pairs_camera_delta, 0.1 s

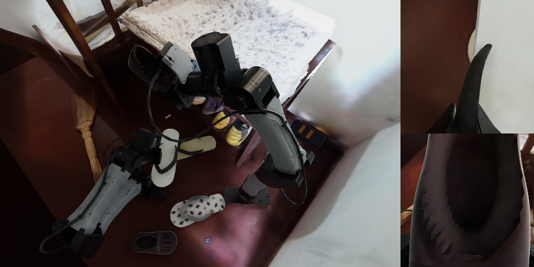R -89 -135 499, -78 -18 59, 43 -84 32, 70. L -196 92 816, 13 6 99, 99 6 -13, 15. Camera 871, 2 -47 -88

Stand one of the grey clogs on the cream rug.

R: position x=+37 y=-24 z=-24 rotation rx=+1.0 ry=+0.0 rz=+10.6 grip=-41 | L: position x=+8 y=+0 z=-9 rotation rx=+2.1 ry=-1.6 rz=-1.1 grip=-15
